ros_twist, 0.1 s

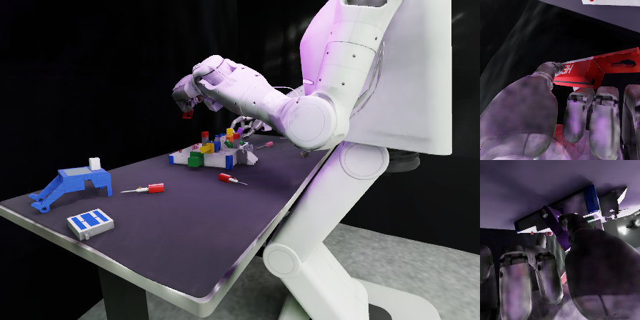R 486 -153 70, 16 62 -77, -92 -19 -35, 35, tips -41 -72 200, -37 -115 199, -18 -75 99, 1 -78 90, 19 -87 80. L 556 80 215, 47 -66 -58, 83 56 3, 27, tips -44 78 197, -43 115 198, -17 75 101, 3 76 93, 21 82 84. Camera -30 775 243, 47 -85 -26, -88 -48 0

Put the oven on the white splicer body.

right_twist: {linear: {x: 0.000, y: 0.000, z: 0.000}, angular: {x: 0.00, y: 0.00, z: 0.00}}
right_gripper: {position: 0.038}
right_thumb: {thumb_x: 0.000, thumb_y: 0.000, thumb_z: 0.000}
right_index: {index_x: 0.000, index_y: 0.000, index_z: 0.000}
right_middle: {middle_x: 0.000, middle_y: 0.000, middle_z: 0.000}
right_ring: {ring_x: 0.000, ring_y: 0.000, ring_z: 0.000}
right_little: {little_x: 0.000, little_y: 0.000, little_z: 0.000}
left_twist: {linear: {x: 0.012, y: -0.041, z: -0.040}, angular: {x: 0.08, y: 0.06, z: -0.11}}
left_gripper: {position: 0.015}
left_thumb: {thumb_x: 0.000, thumb_y: 0.000, thumb_z: 0.000}
left_index: {index_x: 0.000, index_y: 0.000, index_z: 0.000}
left_middle: {middle_x: 0.000, middle_y: 0.000, middle_z: 0.000}
left_ring: {ring_x: 0.000, ring_y: 0.000, ring_z: 0.000}
left_little: {little_x: 0.000, little_y: 0.000, little_z: 0.000}
